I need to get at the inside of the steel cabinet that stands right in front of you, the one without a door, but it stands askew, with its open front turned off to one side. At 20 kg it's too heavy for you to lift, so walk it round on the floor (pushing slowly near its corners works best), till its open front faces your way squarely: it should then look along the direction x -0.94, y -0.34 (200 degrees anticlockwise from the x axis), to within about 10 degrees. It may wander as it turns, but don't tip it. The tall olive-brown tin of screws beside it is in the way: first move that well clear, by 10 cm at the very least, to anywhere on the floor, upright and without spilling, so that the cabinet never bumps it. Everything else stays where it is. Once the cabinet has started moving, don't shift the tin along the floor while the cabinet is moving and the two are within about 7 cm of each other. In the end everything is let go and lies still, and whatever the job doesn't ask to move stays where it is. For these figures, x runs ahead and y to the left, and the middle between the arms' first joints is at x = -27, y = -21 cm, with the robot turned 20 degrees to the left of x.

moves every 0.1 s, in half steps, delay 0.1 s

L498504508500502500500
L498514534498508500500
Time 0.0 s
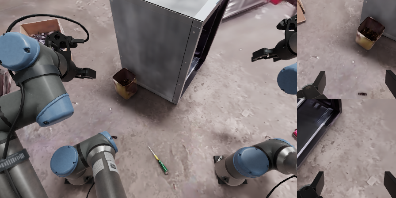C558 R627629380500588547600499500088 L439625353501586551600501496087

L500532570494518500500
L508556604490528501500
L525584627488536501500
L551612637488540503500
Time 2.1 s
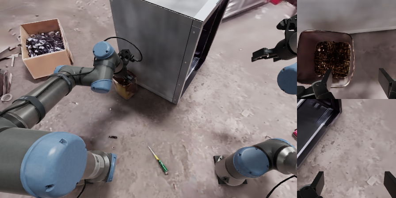C558 R627629380500588547600499500088 L477687396521594527579500439067

L506532508
L508532508
L508532508
L506526506
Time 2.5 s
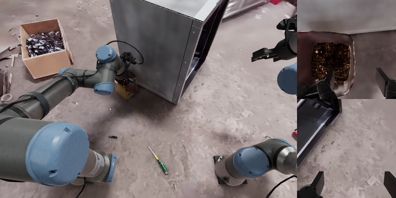C558 R627629380500588547600499500088 L478692398521594528579500439064

L504524506498498500476
L506526506498498500476
L508532508500498500477
L508534508500500502492
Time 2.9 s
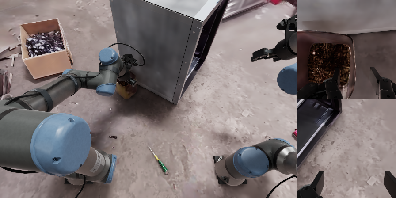C558 R627629380500588547600499500088 L479697399521594527580500440043

L508534508
L506532508
L506526508
L506524506
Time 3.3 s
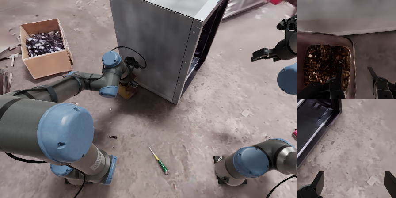C558 R627629380500588547600499500088 L481702400520594527580500440039

L504516504
L502508502500498500461
L500502500500498500461
L500502500500498500462
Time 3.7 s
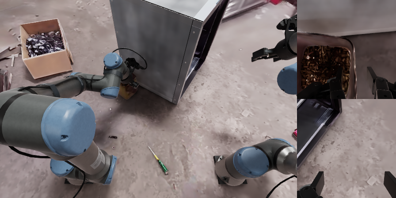C558 R627629380500588547600499500088 L481705401520594527580500440031

L500502500500500500478
L500502500500500498493
hold
hold
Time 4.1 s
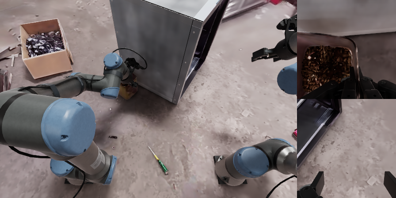C558 R627629380500588547600499500088 L481705401520594528580500441004

hold
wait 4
L498490492
L495478488
L491468486
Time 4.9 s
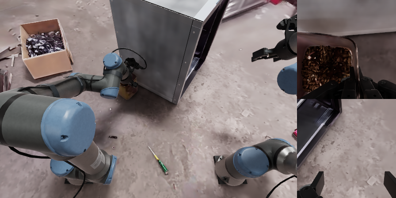C558 R627629380500588547600499500088 L481704400521594527580500441004

L491466490
L492464492
L494462492
L496472498
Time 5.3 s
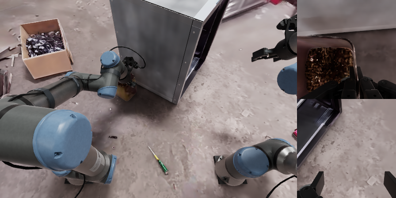C558 R627629380500588547600499500088 L479699398521594527580499441004

L498482502
L500492506
L500494506
L500494506
L500494504
L500494504
L500496504
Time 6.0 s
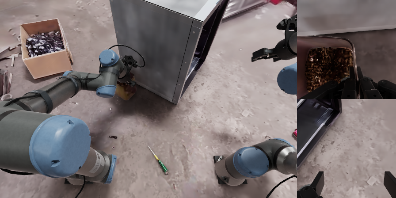C558 R627629380500588547600499500088 L479697397521594527580499441004

hold
hold
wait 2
L488500505
L461500516500492500496
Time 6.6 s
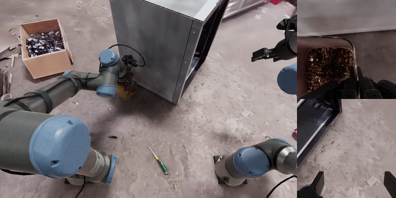C558 R627629380500588547600499500088 L479696398521594528580500441004

L418502532500482502496
L374502545500470502496
L332502549500464500496
L302502543500456500496
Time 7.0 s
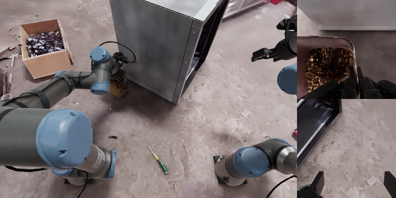C558 R627629380500588547600499500088 L463697404517594530587500451004

L279502530498452500496
L266504512498448500496
L257504493500448500496
L264504473500448500496
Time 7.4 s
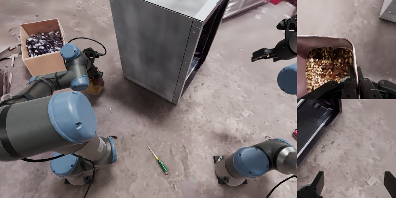C558 R627629380500588547600499500088 L423697409507594533598500479004

L275504456500450500496
L297504443500454500496
L324504433500460498496
L358502435500466500496
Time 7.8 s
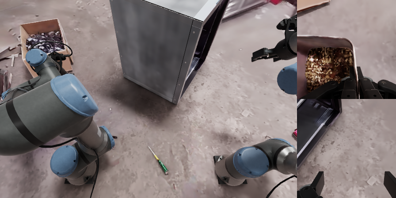C558 R627629380500588547600499500088 L383697402496594534599500510004

L397502445500474498496
L438504463500484500496
L473502483500492500496
L498502494
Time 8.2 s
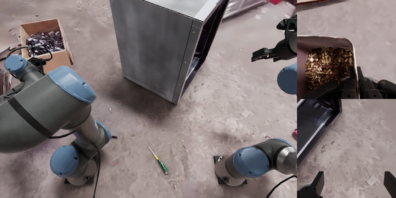C558 R627629380500588547600499500088 L365697393491594533597500525004

hold
hold
hold
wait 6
L500512500
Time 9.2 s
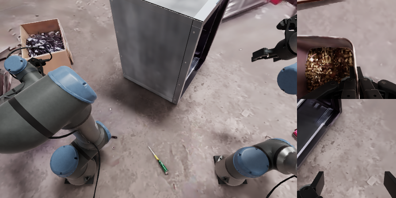C558 R627629380500588547600499500088 L365697393491594533597500526004

L500524500
L500534500
L498526500
L498522500
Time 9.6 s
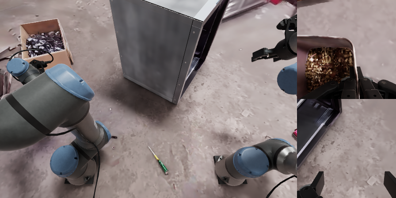C558 R627629380500588547600499500088 L365701393491594533597500526004

L498520502
L500516500500500500531
L500510498498500500531
L500500500500500500531
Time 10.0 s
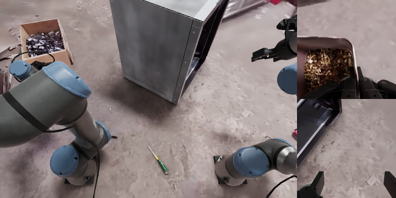C558 R627629380500588547600499500088 L365703393491594534597500525010

L500500500500500500518
L504494502502500500506
hold
hold
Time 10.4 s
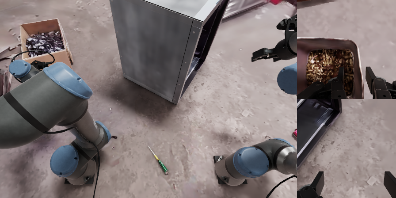C558 R627629380500588547600499500088 L365702394490593535597501525035

L502504498
L502504498
L502490494
L503474490
L507438478
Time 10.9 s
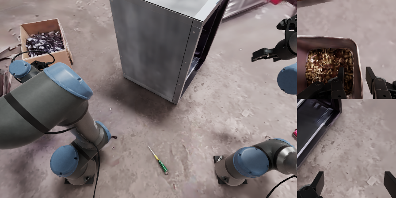C558 R627629380500588547600499500088 L365702393491593534597500526035

L508412470
L520396467500502500500
L534398470502504500500
L559404479504508500500
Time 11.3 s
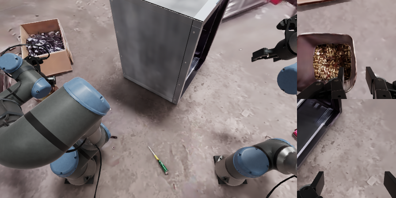C558 R627629380500588547600499500088 L368687388491593534597500525035

L575408484504510502500
L590414489504510502493
L592414489504510500493
L592416489506510500490
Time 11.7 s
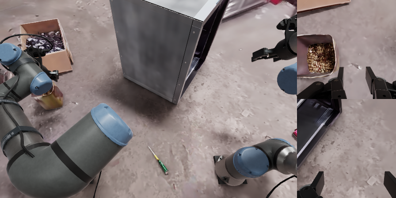C558 R627629380500588547600499500088 L382671384493593537598500520032

L592414489506512500500
L594416489506510500494
L594414489506510500500
L594414489506510500494
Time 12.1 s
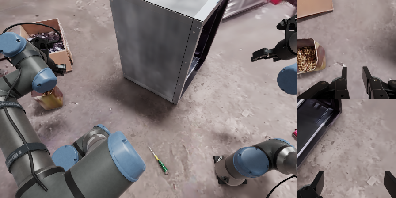C558 R627629380500588547600499500088 L399655382496591541599499513024

L592414489506512502500
L592416489504512502494
L592416489504510500500
L594416489504510500494
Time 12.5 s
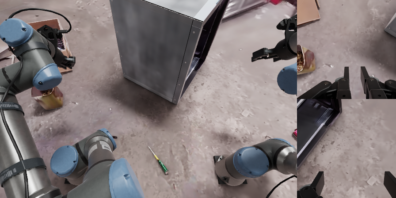C558 R627629380500588547600499500088 L416640381498590544600499506018

L592416489506510500500
L594416489506512502494
L592416489506510500500
L594416489504510500494
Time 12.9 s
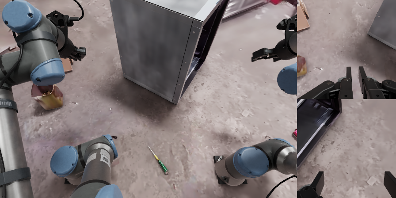C558 R627629380500588547600499500088 L433625378501588547600499499012

L592416489504510500500
L592416489504512500494
L592416489506512500500
L590420489506510500494
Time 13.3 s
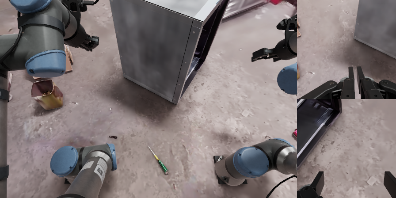C558 R627629380500588547600499500088 L449610376505587550600499492005

L588422489506510502500
L566442492502508500500
L546458496
L520482499
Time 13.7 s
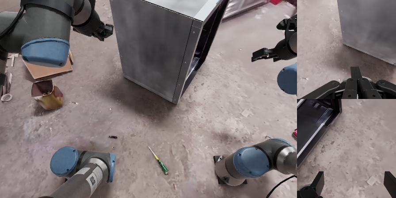C558 R627629380500588547600499500088 L464597375508585552599499486001

L510492499
hold
hold
L506496504502502502499
L531488514
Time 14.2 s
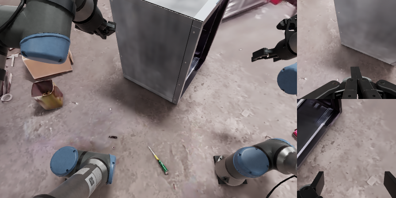C558 R627629380500588547600499500088 L465595375508585551599499486001

L568476530502506502499
L610468542500510500499
L651466544502514500499
L690470538502516500499
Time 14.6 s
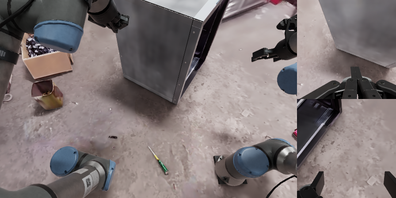C558 R627629380500588547600499500088 L479591380510585552598500481001

L723476522504516500499
L744486499506516500499
L751498471508516500499
L740508449508516498499
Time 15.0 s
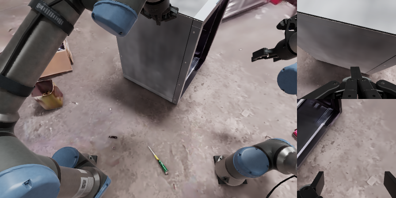C558 R627629380500588547600499500088 L519587383515583553596501472001

L711512437506514496499
L665514437504510496499
L606510454504506498499
L547506477
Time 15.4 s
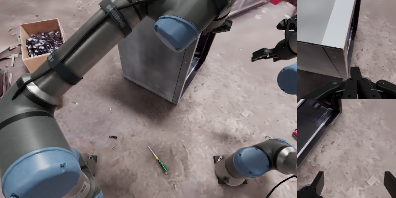C558 R627629380500588547600499500088 L555590372521581554593500464001

L512500495
hold
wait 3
L518506531
L545520590
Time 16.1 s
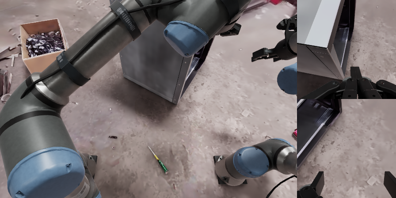C558 R627629380500588547600499500088 L559590371522581555593500463001

L556528615
L536520576
L511506523
hold
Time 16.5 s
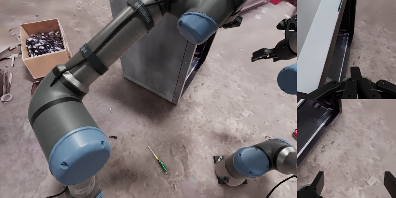C558 R627629380500588547600499500088 L566594386521581555593500463001

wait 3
R498498504
R491494519502500504500
R482486539505498510500
R471478562507498516500
R466472582511496519500
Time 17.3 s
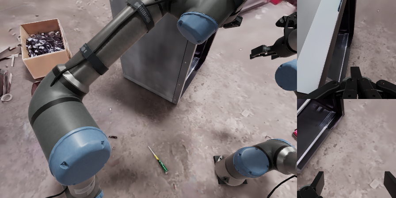C558 R624627384497587548600503501088 L566594386522581555593500463001

R461468602513496521500
R462464618517494523500
R465460636519492525500
R474458648523490527500
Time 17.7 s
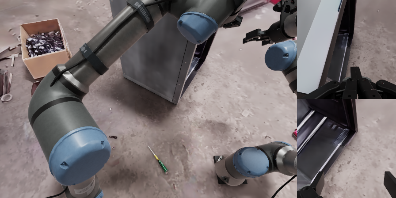C558 R618621403484582556599516505088 L566594386522581555593500463001

R482458659527488527500
R495462663529486526500
R509468664533484524500
R526476657535484522500
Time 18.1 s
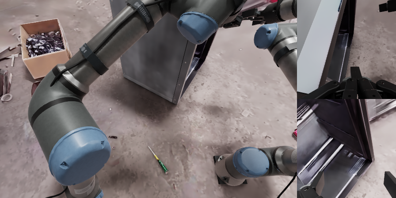C558 R615614431466567566594531517088 L566594386522581555593500463001

R542484648539484520500
R557496635539482516500
R570510618541480512500
R579524598540480508500
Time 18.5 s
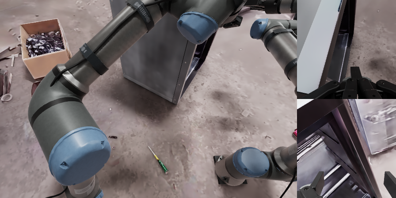C558 R622612458451544575587535535088 L566594386522581555593500463001

R588538575542482506500
R591550555540482502500
R592564533538482498500
R589572515536482496500
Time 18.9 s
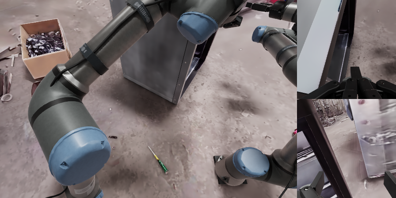C558 R638619471441523578580526553088 L566594386522581555593500463001

R584580500534484494500
R577580488530486494500
R567580478526488493500
R557574475522488493500
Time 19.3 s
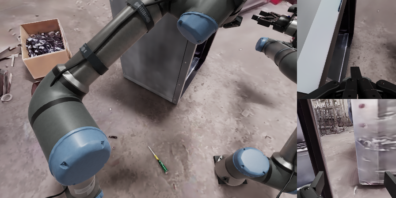C558 R653632471434509575575511565088 L566594386522581555593500463001

R545564476518490493500
R533548480514494493500
R521530487508496496500
R510514495
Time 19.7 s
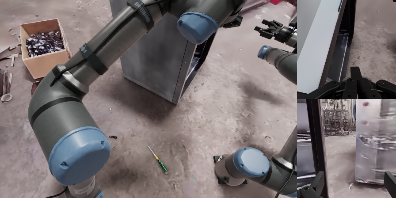C558 R660643467430504571572501570088 L566594386522581555593500463001

R504506500
hold
hold
hold
R488490507500498500460
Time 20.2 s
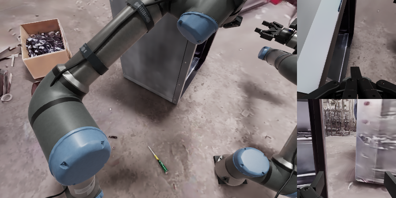C558 R661644466430504571571500570088 L566594386522581555593500463001

R477478515500496500460
R450456531500492500460
R434438540500490500460
R422426544502488500460
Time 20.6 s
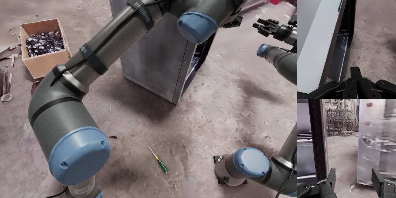C558 R656640470427504569569500573052 L566594386522581555593500463001

R424426544500488500460
R422426546500488500464
R422430546500488500480
R422428546502486500492
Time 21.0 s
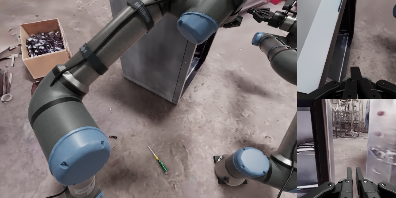C558 R642627478423504563563500578005 L566594386522581555593500463001

R424432546500486500500
R426438540500488500500
R430442534500492500500
R437450529500494500500
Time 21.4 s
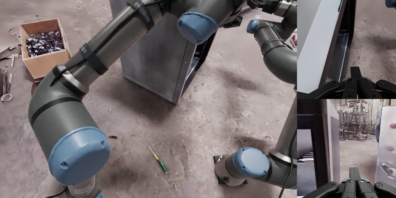C558 R629615486418504557557500582000 L566594386522581555593500463001

R441452525500494500500
R443456523500494500500
R443456523500494500500
R455466518
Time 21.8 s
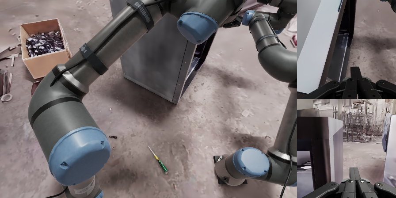C558 R618606491416504554554500584000 L566594386522581555593500463001

R467476514
R484490507
R492492502
hold
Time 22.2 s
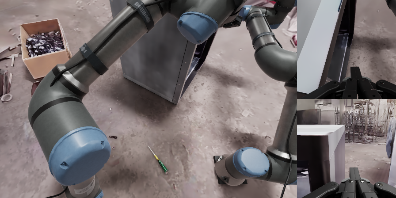C558 R613602493415504553553500585000 L566594386522581555593500463001

hold
R498500498 L498500500
R496500496 L496500502
R496500496 L494500502
R496496494 L496502502
R496496494 L496502502
